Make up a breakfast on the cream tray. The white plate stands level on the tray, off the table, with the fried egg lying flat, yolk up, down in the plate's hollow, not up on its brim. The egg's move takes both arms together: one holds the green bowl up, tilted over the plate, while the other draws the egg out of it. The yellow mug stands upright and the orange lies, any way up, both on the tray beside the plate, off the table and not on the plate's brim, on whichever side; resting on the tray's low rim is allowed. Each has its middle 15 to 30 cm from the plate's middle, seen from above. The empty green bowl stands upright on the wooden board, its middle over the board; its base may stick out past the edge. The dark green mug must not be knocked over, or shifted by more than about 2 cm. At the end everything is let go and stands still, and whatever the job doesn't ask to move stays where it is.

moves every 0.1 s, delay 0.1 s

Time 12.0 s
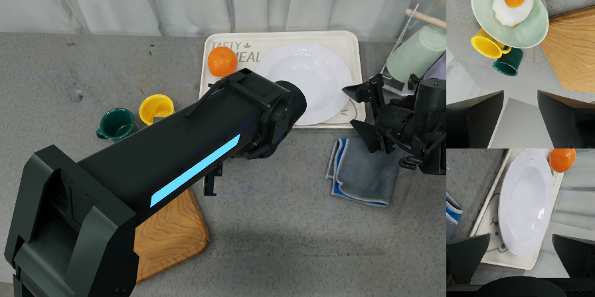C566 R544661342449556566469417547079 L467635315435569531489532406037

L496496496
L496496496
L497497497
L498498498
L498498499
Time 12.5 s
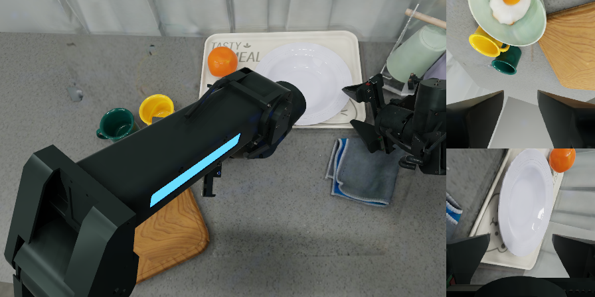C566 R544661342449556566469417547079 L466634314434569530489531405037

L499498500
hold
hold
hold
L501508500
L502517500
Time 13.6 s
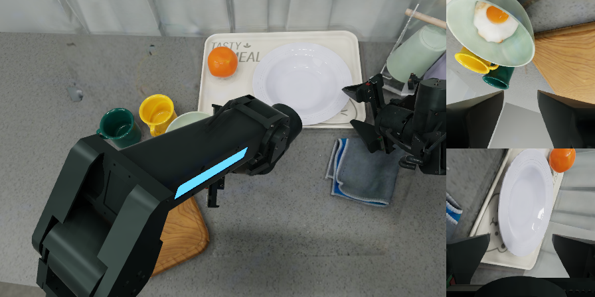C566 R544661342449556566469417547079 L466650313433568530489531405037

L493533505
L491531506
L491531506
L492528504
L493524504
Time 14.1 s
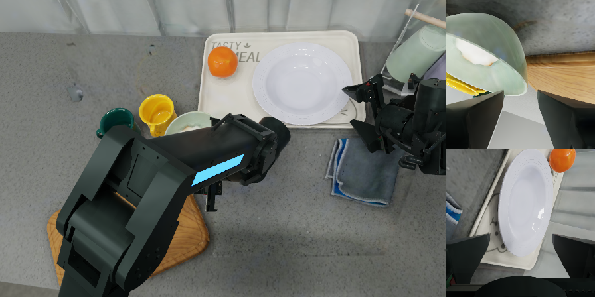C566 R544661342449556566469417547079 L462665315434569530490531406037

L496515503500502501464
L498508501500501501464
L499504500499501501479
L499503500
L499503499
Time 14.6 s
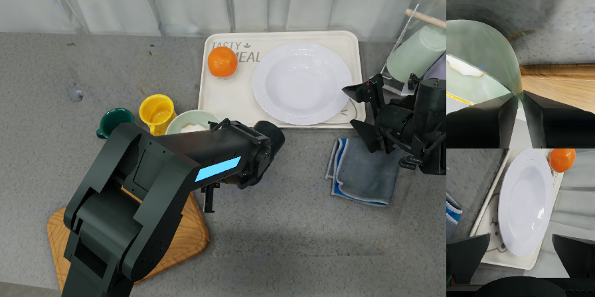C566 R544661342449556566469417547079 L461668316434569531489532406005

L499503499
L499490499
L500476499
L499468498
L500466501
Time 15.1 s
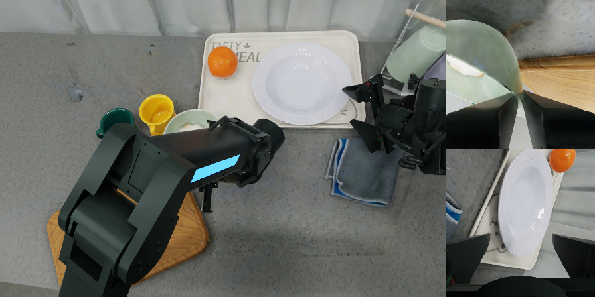C566 R544661342449556566469417547079 L461664316433568530488530405005

L500479501
L500490500
L500496500
L500496501
L500496501
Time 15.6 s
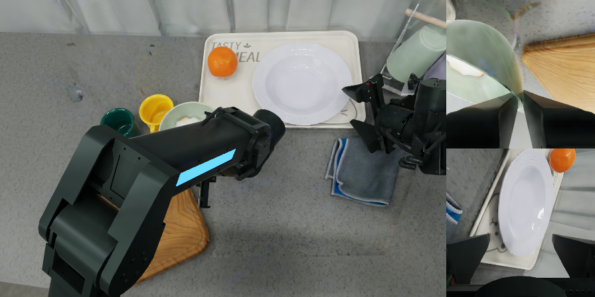C566 R544661342449556566469417547080 L461658316433568529488530405005

L501496501
L501497501
L500498501
L500498501
hold
hold
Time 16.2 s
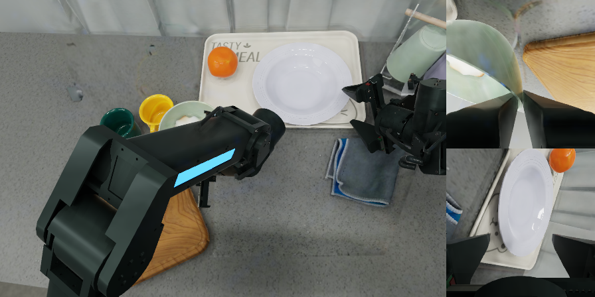C566 R544661342449556566469417547080 L461657316433568530488530405005

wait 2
L506495508500506500497
L512489516500512500497
L520485527500521501497
L525484534499529501497
L526486536499534501497
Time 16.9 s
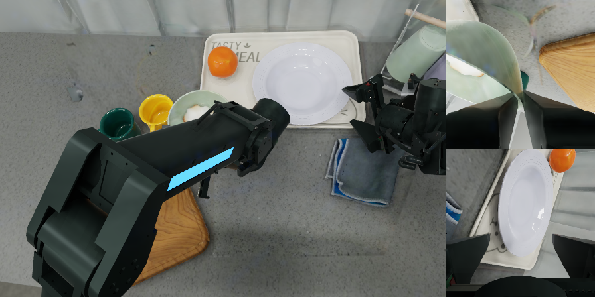C566 R544661342449556566469417547080 L467652324442569543468529410005

L527488535498536501497
L528491534498537501497
L527491533498537500497
L527491533499538500497
L528490532500538499497
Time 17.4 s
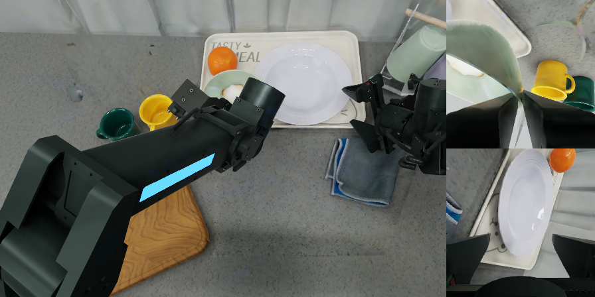C566 R544661342449556566469417547080 L477649335468571562428524435005

L528490531501538499497
L528490530502539500497
L528489529507538503497
L528489529512536505497
L527491527516534509497
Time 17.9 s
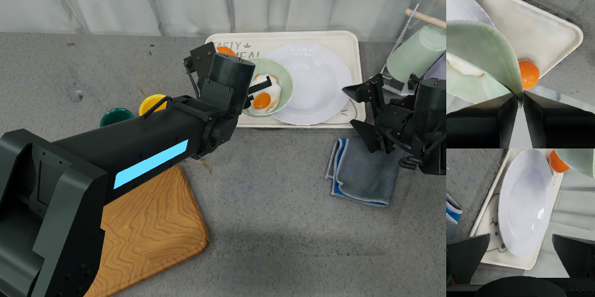C566 R544661342449556566469417547080 L487645348507570571403521489005

L526492525519532511497
R494492504502501502484 L523490525522530513497
R488484507504502505484 L522490524523528514497
R477473518509505513460 L522490523523526516497
R470468527513508520460 L523489523524525517497
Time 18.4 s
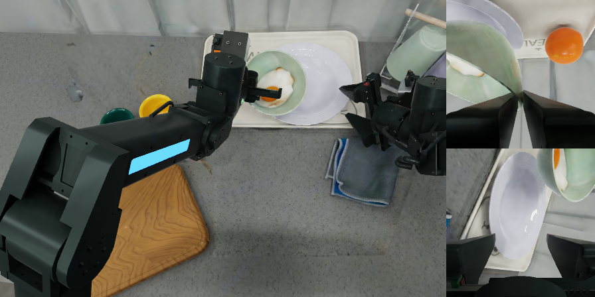C566 R540657344448551568473414543058 L494645357525555580405499530005

R469469531514509522460 L524487524526523519497
R472472531513508522469 L524488525527521520497
R482478528509507515482 L526488527529516519497
R490485522505505510500 L528488529532512518497
R498494526502503505500 L528490530532507514497
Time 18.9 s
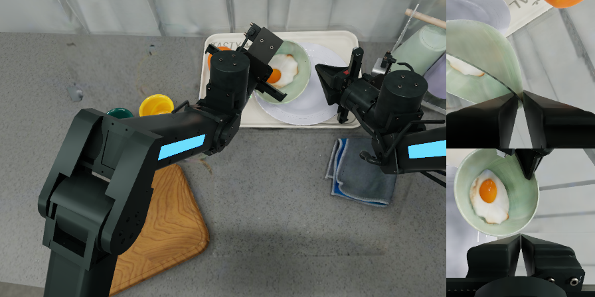C566 R527644357445521581502403526000 L503643369534534588423457547005

R501501531500502502500 L529491528531505511497
R502506528 L523494522525504507497
R504508523497501501500 L517497516519503505497
R504508513497501501500 L510496508512502502497
R503508504497501500500 L505495501507502500497
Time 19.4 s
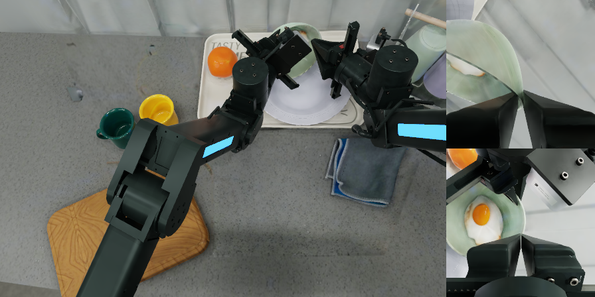C566 R527642370446517583505403523000 L512645381535507593435431530005

R502507500 L504493499505502499497
R502506500 L505494499504503498497
R502505501 L505495498504503498497
R502505501 L504496498503503499497
R502504501 L504497498502502499497
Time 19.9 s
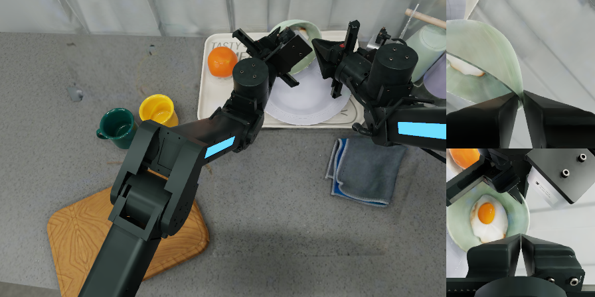C566 R527643370446518582505403525000 L512643381535505593434430528005

R501503500 L503499499
L502500499
hold
hold
hold
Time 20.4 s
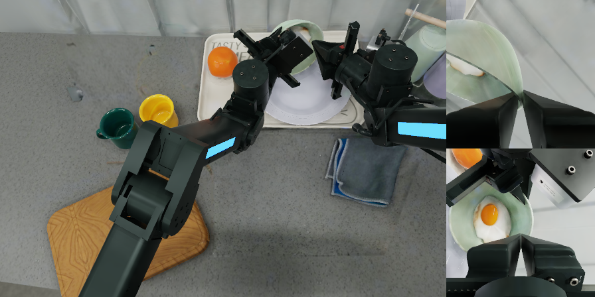C566 R527644370446519582505403525000 L513643381537503593434430529005

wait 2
R494501510501500501500 L502497500
R487502519502500501500 L504493500
R482506524502501501500 L503494500
R480509525501502501500 L501496500
R481511525501503501500 L499495501
R483512525501504501500 L498495502
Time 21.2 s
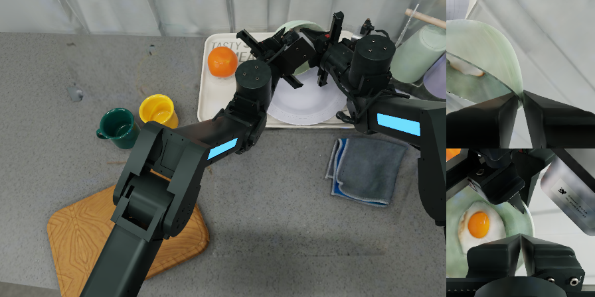C566 R522645381448514584507402521000 L515643381538504593435430529005

R487510518501504500500 L498495502
R491509511 L498495502
R495510507496501498500 L499495501
R497513505493500496500 L499496501
R498518501492499495500
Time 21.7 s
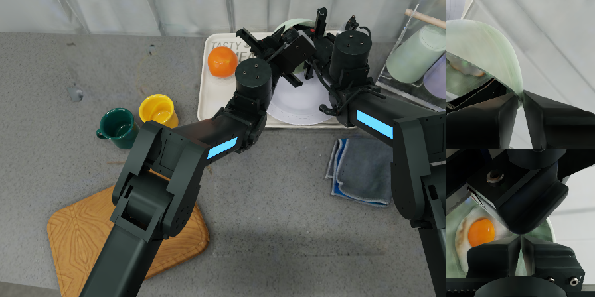C566 R518650388452515586507403521000 L514642381537503593434430529005

R498522497491498495500
R499524495490498494500
R500527494488498494500 L500497500
R501528493487498493500 L501495500
R501525493488498493500 L501496500
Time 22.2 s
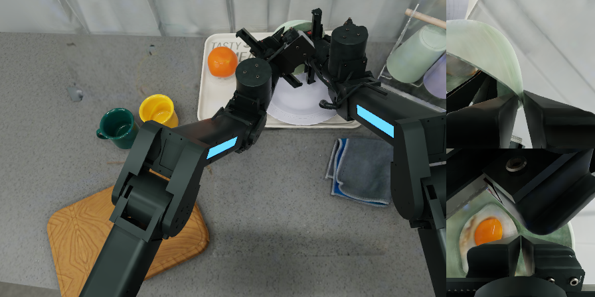C566 R518657388452530582500406534000 L514642381537504593435430529005

R502518493488499492500
R503517490486499491500
R505520485483498490500 L500502500
R506520481482497490500 L499504500
R507523478482497490500 L500506500
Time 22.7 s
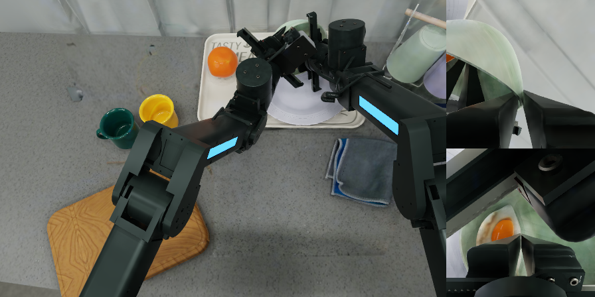C566 R519663385455550574489415551000 L515643380538504592435430530005

R507525476482498491500 L499507501
R507522477484498492500 L498505501
R507518478487497493500 L497503502
R508513478488498493500 L497501502
R508510478487499492500 L497500502
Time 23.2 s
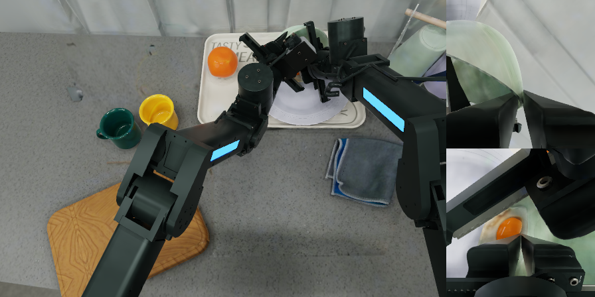C566 R521669377458568561478428566000 L516646380539505592435430531005

R508509478487499493500 L496499502
R507509477488499493500 L495499503502498500497
R506510478490499494500 L493498504505497501497
R506511478490499495500 L493497504507497502497
R504511480491499496500 L494495504509497503497
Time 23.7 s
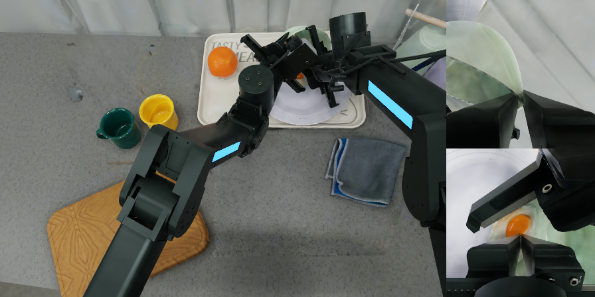C566 R524670371464578552473438574000 L516646380539502592435429529005

R504510482493499497500 L496494503510498504497
R504506486496499497500 L498499501508499504497
R503499493 L500510500505500505497
R502495499 L501515499501501505497
R501496501 L501514499499501504497
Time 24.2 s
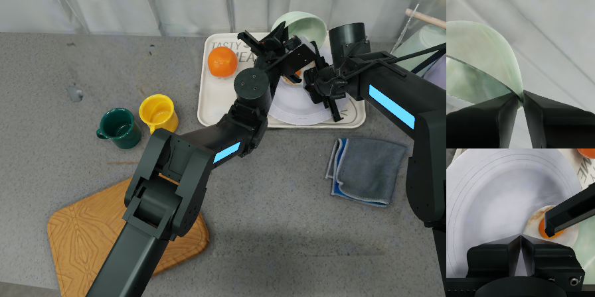C566 R526674363466583544470446579000 L514640382536488592436424515005

R501496501 L502512499497501503497
R501496501 L502513498497501502497
R501496500 L503514498497501502497
R501496501 L503514498497501502497
R501497501 L502512499497501502497
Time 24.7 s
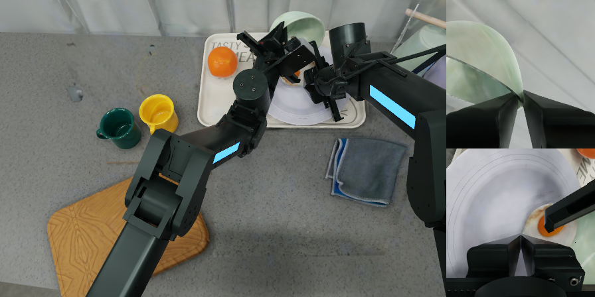C566 R526674363466583544470446578000 L514641382536487592437423514005

L502509499497501502497
L501505499
L501502500
hold
hold
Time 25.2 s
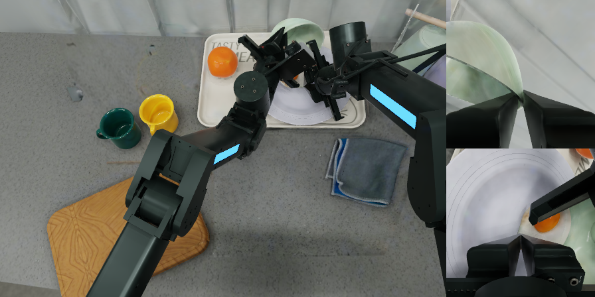C566 R526674364466583544469446578000 L514644382537491592439423517005

hold
R502492494 L500501499
R505485488 L501503497
R511479476500500500514 L502505495
R517479466500500500507 L502506493
R523481458501500501533 L504506491
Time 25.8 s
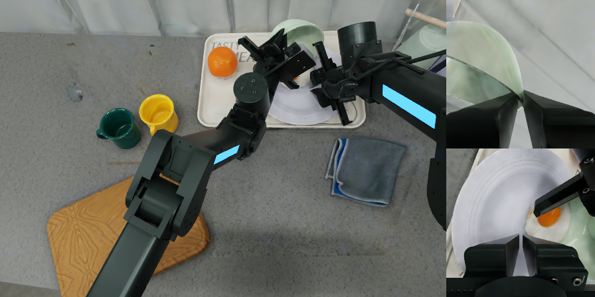C566 R529668356467584543469447579006 L514645381537491592439423517005

R526481456502500501529 L505506491
R525483461502500501540 L504502492
R522485466502499501537 L503501493
R515490475501499501538 L502499496
R510494482501499501522 L500494499
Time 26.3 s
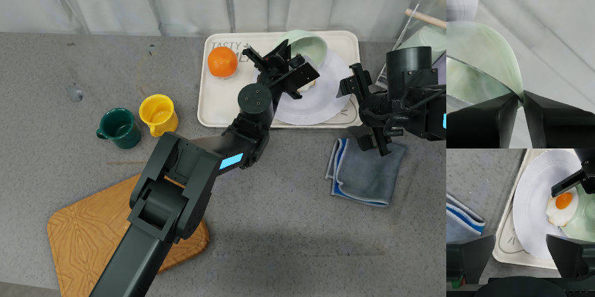C566 R542659336468584544470447579071 L516648377538492592440422518005

R503497490501499501508 L499494500
R499499497 L499494500
R498500500 L498494501
R498500500 L498494501
R497500499 L499495500
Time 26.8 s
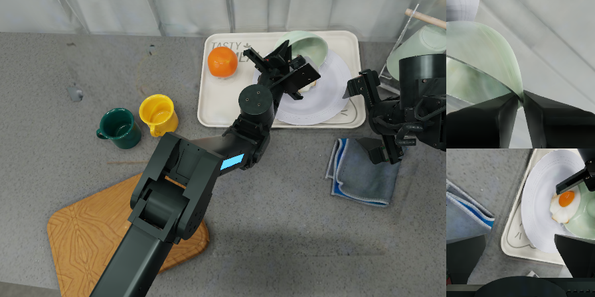C566 R544658333468583545470446579085 L516648377538492592440422518005

R498500499 L499496500
L500497500
hold
hold
hold
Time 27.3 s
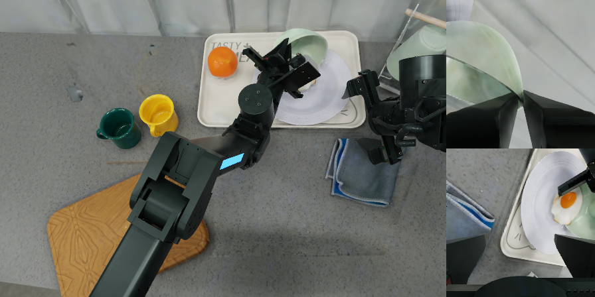C566 R543658333467583545470446579085 L516647377537491592439423517005

L503497493507500502497
L505494486513500505497
L507494483516500506497
L506499483515500507497
L503499489512500506497
L501494494511500505497
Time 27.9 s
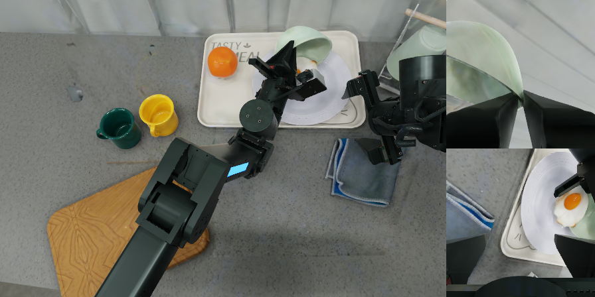C566 R543658333467583545470446578085 L518643372538475589444417500005

L499491502507500503497
L497492507502500502497
L495493513498500501497
L493491518495500500497
L493487518493501498497
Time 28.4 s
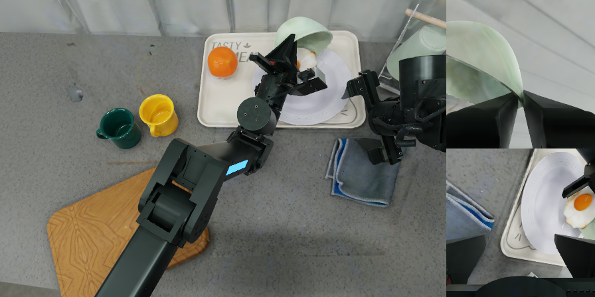C566 R543658333467583545470446578085 L518638374539470587447416494005

L495488516492501497497
L498496509494501498497
L500505503496501499497
L500506501
L500505501
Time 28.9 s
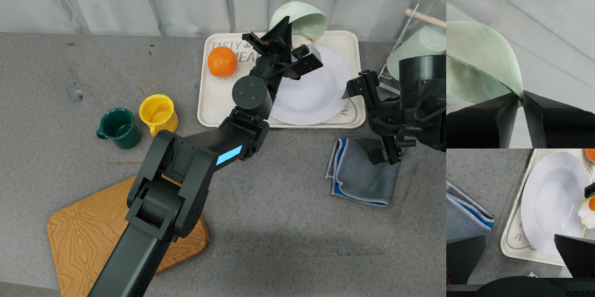C566 R543658333467583545470446578085 L516633379538474589444417499005

L501505501
L500505501
L500504500
L501503500
L501503500
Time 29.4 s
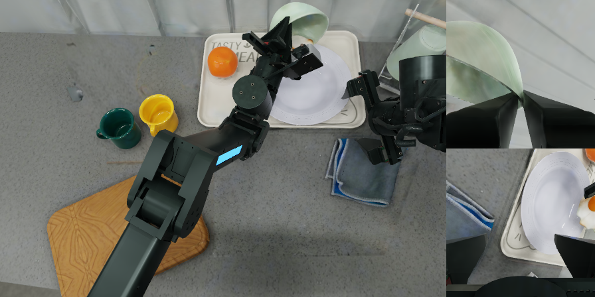C566 R543658333467583545470446578085 L516633379538475589444417500005

L500503500
L500502500
hold
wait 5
L499502500497500499497
L499504500493500498497
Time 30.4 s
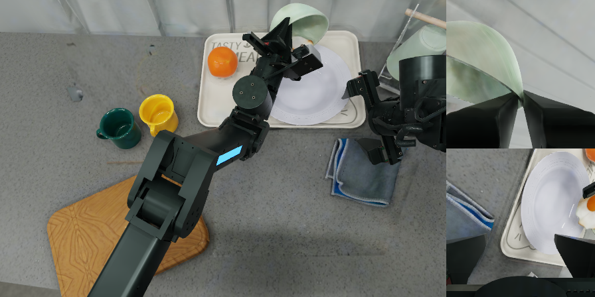C566 R543658333467583545470446578085 L516634379538475589444417501005

L499505501491500497497
L499499501492499495497
R493498509503500502486 L498498501492499495497
R487497517507501505486 L499500501491499495497
R476495531512502509464 L499501501490500495497
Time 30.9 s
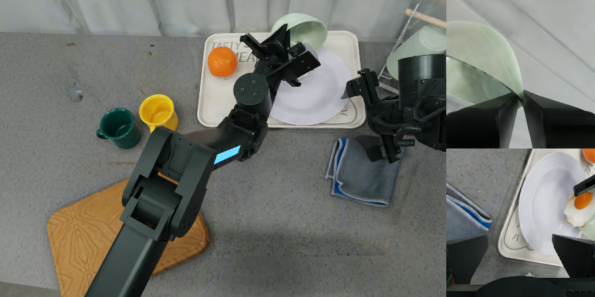C566 R542657334466581547470443577076 L515639379538487592441421513005

R470495540515503512471 L499500501491499495497
R466493548518504513460 L499500501491499496497
R466491552519504514467 L499501501491499496497
R477495550514504511474 L500501500491500495497
R487499545508503507489 L499501500491499495497
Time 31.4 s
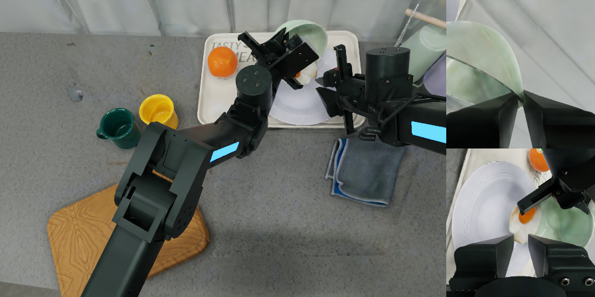C566 R527655358455557568486420558008 L515642379537501593436428526005

R497503534503502503493 L499500500492499496497
R500507523 L500499500493499496497
R502508511 L500496500496500497497
R503508503 L500495500
R502506500 L500493500
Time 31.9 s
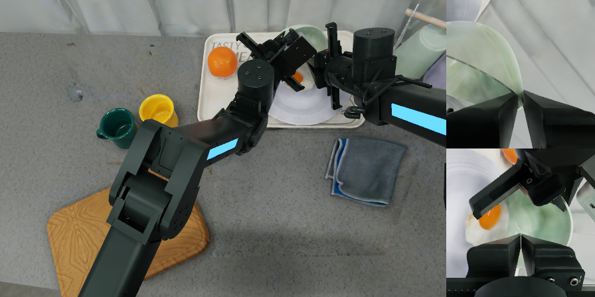C566 R525655368455554571488417555000 L514644379536509593433434533005

R502505500 L500493501
R502506500 L500493501
R502506500 L500492501
R502504500 L500493501
L500495500
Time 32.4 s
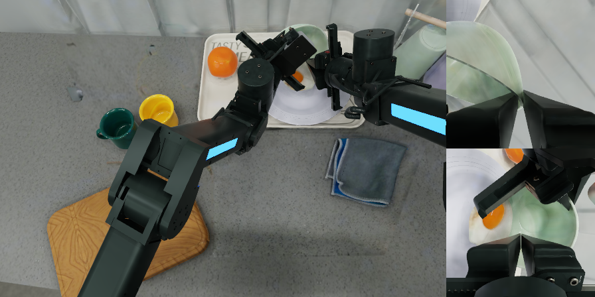C566 R526656368455554571488418556000 L514643379536509593432434533005

hold
hold
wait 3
R496504507499500499500
R492507514498499499500
R488513516497499498500 L500501500
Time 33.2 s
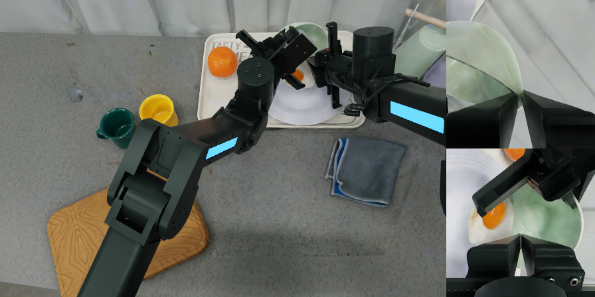C566 R526657370455555571489418556000 L514642379536509593432434533005

R486517516496500498500
R487520514497500498500 L500502500
R489521513497500498500 L500504500
R494519506497500498500 L500504500
R498517500496500497500 L500505500
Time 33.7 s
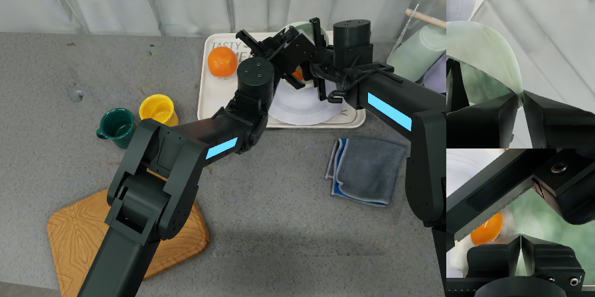C566 R521664378455558568487420559000 L514642379536508593432434532005

R499514497495500497500 L500507501
R500514496494500496500 L500508501
R501513493493499495500 L499509503
R502512490492499494500 L498508505
R502511490492498494500 L498507506501500501497
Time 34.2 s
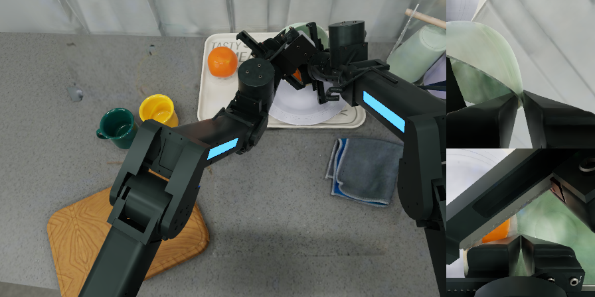C566 R521669377457565563484426565000 L515643379536508593432434532005

R501510491492498494500 L497506507
R500508492494498495500 L495504507503499502497
R500507492495498496500 L495503508505499503497
R499507493496498496500 L494502508506499503497
R499506493497498496500 L494500507506499503497
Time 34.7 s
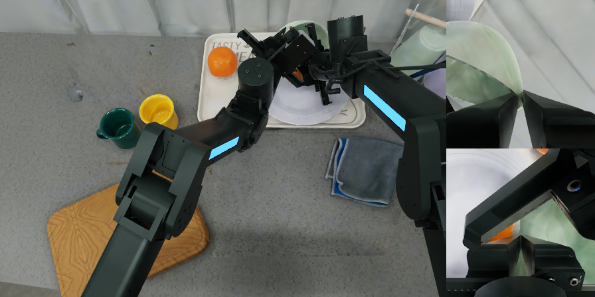C566 R522670375459572557479432570000 L515644382537505593433433530005

R500505494498498497500 L494499506506499503497
R501505495498498497500 L495498506506500503497
R501504495498499497500 L496498505505500503497
R501504496498499497500 L496498504504499502497
R501503498 L498501502
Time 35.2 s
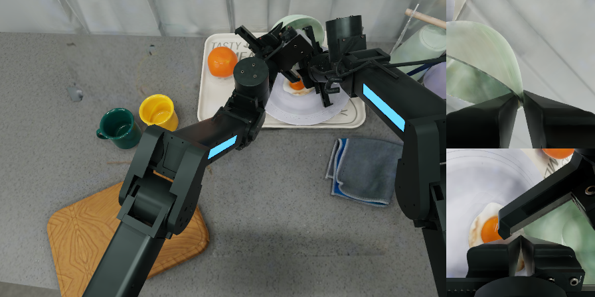C566 R522671374460574554475434571000 L513643385537499593435428525005

R500502499 L499505500
R500502499 L499508500
L499509500
L499509500
L499507500
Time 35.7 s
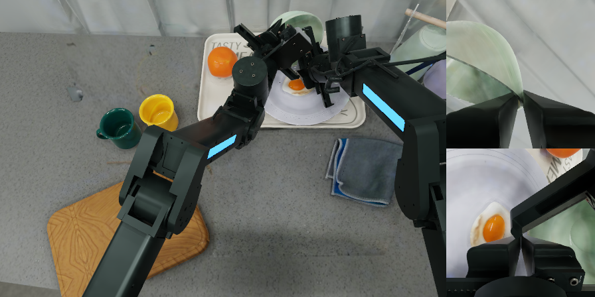C566 R522671374461575554474435572000 L513642385536497593435428523005

L499504500
L500502500
hold
hold
hold
hold
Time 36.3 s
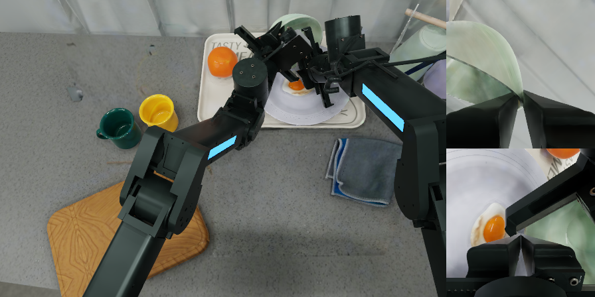C566 R522672373461575553474435572000 L513643385536498593436427523005

hold
R503493494 L497491499
R505485488 L494483497
R512474478502500501514 L493475497
R518466472504500501507 L492468499
R526468466504500501533 L486474491500500498497
R529472461503500501529 L481481482497500497497
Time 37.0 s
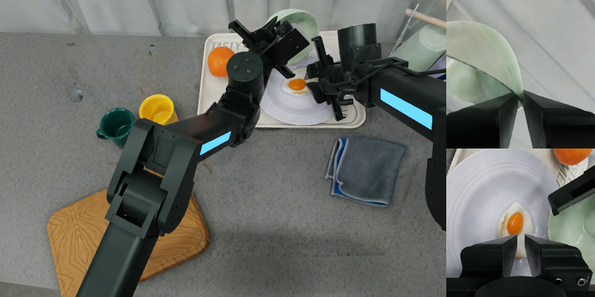C566 R528665358462577551473438574019 L509637383535501594436427525005

R527476464503500501540 L468485470492500494497
R525478468504500501537 L458486460489500491497
R517482478504499501538 L451490455486499489497
R513486486503499501522 L450494453484498488497
R505490495502499501508 L451500452481499487497
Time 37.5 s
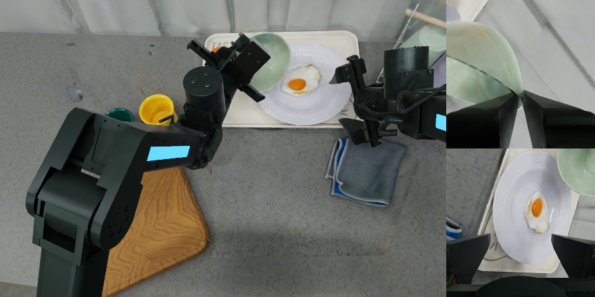C566 R538658343462576552474437573081 L490635366533516593430438536005

R502492500 L452504451478499486497
R500493502 L452508451476498485497
R500493502 L453510450475498485497
R500493502 L454513449474499485497
R500493502 L454514449474499486497
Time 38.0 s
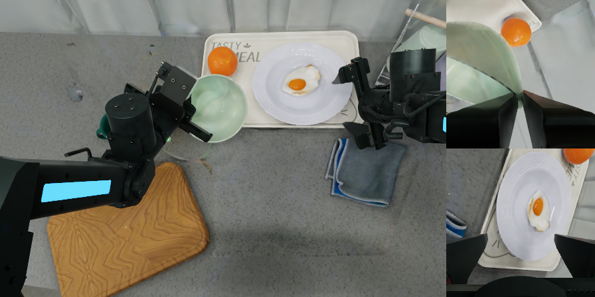C566 R539658342462576552473437573085 L464638342534543584418470549005

R500495502 L455516448474499486497
R501497501 L456518446475499486497
L456520446476500487497
L458520446477500487497
L460522447480501489497
